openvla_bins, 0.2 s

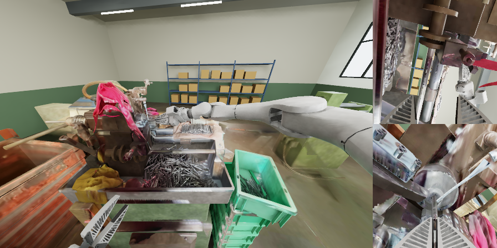R -197 -23 688, -89 14 43, 0 -95 31, 4. L -250 301 389, 28 -49 82, -22 -87 -44, 58. Base. Camera 360, 0 -89 -45

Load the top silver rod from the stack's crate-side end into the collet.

123 128 129 119 127 128 0 128 128 128 128 128 128 128 128 128 128
